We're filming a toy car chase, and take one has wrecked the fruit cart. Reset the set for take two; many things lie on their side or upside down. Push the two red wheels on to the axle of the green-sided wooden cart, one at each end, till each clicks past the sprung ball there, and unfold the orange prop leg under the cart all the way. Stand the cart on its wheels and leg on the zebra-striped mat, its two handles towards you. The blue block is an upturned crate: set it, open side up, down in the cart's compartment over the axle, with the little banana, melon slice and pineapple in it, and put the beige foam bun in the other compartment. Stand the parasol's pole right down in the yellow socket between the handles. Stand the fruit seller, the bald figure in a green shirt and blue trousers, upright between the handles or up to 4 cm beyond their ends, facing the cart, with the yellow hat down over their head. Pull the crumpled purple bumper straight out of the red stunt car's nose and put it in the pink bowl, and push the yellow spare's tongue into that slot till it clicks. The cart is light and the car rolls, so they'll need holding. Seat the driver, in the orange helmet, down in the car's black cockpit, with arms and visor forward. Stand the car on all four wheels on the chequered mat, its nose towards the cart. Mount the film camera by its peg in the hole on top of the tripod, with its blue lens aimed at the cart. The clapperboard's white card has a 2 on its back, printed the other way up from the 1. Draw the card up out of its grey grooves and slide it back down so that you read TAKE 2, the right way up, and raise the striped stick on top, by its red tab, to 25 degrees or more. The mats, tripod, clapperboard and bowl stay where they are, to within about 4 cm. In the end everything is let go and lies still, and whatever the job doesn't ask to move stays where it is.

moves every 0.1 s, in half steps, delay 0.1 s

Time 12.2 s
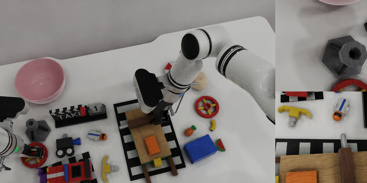C563 R510692328475596492470500595018e558591293 L426699303501599513600500491025e429603241

Re492494500 L500500500500500500490
Re492494500 L500500500500500500495
Re492494500 L500500500500500500495
Re492494500 L500500500500500500495
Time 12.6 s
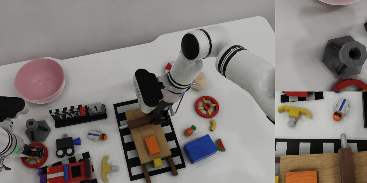C563 R510692328475596492470500595018e558592293 L426699303501599513600500491023e429603241

Re492494500 L500500500500500500505
Re492494500
Re492494500
R500484500e514502503 L500474500
R500468500e529506507 L502450500
R497452503501498502490 L511426505504502491500
R494444501501498504490 L523414506507502481500
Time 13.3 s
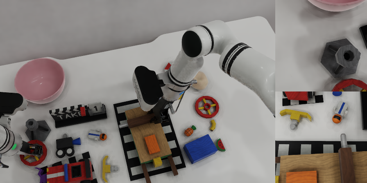C563 R510687327475596492471500596018e562593294 L428693303503599513600499490023e427601240

R484454498501500513490 L527420507510500476500
R479468495502500519490 L531432508511500474500
R479476493500502518490 L530444505508500475500
R475474494499502520490 L535446509509500473500
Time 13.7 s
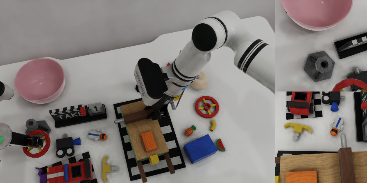C563 R507679327467594493471497596018e570595294 L434678305520596520598482488023e422599236

R471472493500502525490 L541444510510500469500
R479478495500502518490 L530460505508498477500
R477478494500504518490 L530464505508498477500
R467472492500504525490 L543454508510502469500
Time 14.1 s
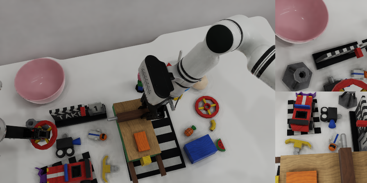C563 R502674325453588493473493596018e577600292 L443667307539588526592464486023e420598234

R477480494500502518490 L529468507508500477500
R477478492500502518490 L530468505506498477500
R467470490500502525490 L543456508510500469500
R475478492500502518490 L531468508508500477500
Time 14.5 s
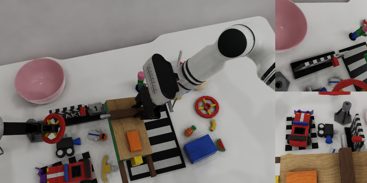C563 R498671324442581494475489596018e580603289 L450660309553579531585450482023e420598233

R477480494500502516490e516506492 L530470505506500477500
R473476493499502520490e519508490 L537462507507502473500
R481482495500502516490 L533466508506502477500
R486486497499502512490 L527472507505500481500
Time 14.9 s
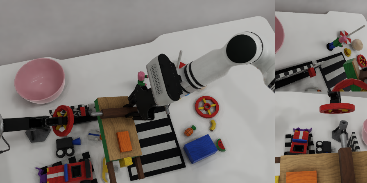C563 R493667322432574494477486596018e583605287 L456653311566567534575437478023e422599234

R483484496499502512490 L526472504505500481500
R484484496500502510490 L522476503504502483500
R486488497500502508490 L517482504503500486500
R488488497500500508490 L516484504502500490500
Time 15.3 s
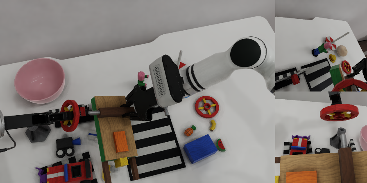C563 R491665322428569495479485597018e584607285 L461648312574558536567430476023e423600235

R490490498500500508490 L514486501502500492500
R492492498499502506490 L510486502502500492500
R490492498499502506490e510498502 L510486502502500490500
R488488497500500508490e510496502 L512486503502502490500
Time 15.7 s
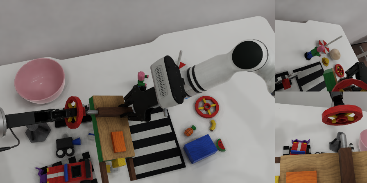C563 R489663321425566495480484597018e585608284 L463646313577553537563426475023e423601235

R496494501 L510490500501502494500
L506492501
L502496500
R498496500
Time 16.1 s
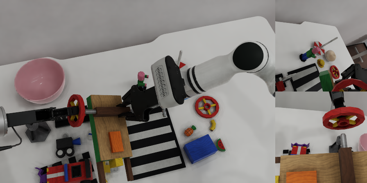C563 R489663321424564495480484597018e586607284 L465645313578550536560425473023e424601236

R498496500
hold
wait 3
L504504499
L508508500500498500500
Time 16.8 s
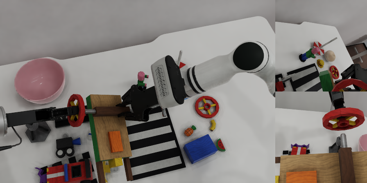C563 R488662321423564495480484597018e586607284 L465644313579550536560425473023e424601236

L506510501
L506512501
L508514502498498501500
L508514500
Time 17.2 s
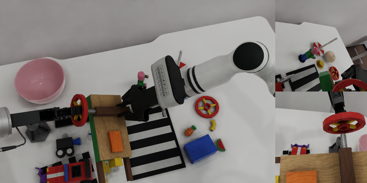C563 R488662321423564495480484597018e586607284 L467646314578550537560424474023e425602236

L508512500
L508512502
L506510501
L508510502
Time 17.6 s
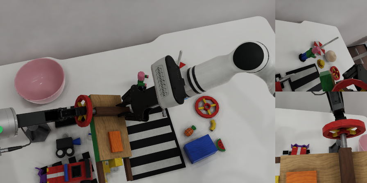C563 R488662321423564495480484597018e586607284 L469647314578550537560424475023e426603235

L510510502
L510508502
L510508502
L512510503
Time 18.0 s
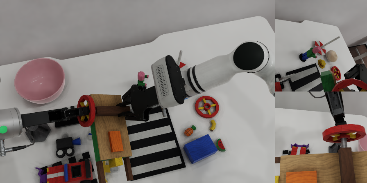C563 R488662321423564495481484597018e586607284 L470649315578550538561425475023e427604236

L512508503
L512506503
L514508503
L512506503
